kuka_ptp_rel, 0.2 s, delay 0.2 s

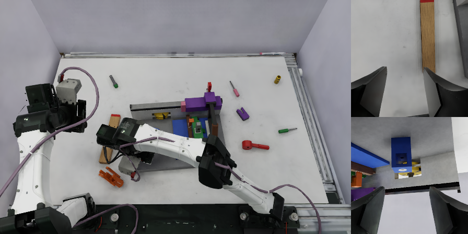R joints 71 141 136 -83 28 -89, 267 109 121, 45 -13 -89, 35 94 4, 65. L joints 12 63 63 -51 14 18, 270 338 204, 64 -10 -76, -17 -99 -1, 54. Camera -168 9 954, 52 0 -86, -1 -100 0

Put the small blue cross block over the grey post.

R: PTP_REL {A1 0.05, A2 -0.35, A3 -0.48, A4 0.41, A5 -0.09, A6 -0.05}
R: GRIP(65.6)
L: PTP_REL {A1 0.06, A2 0.31, A3 0.03, A4 -0.22, A5 0.00, A6 0.02}
L: GRIP(54.5)
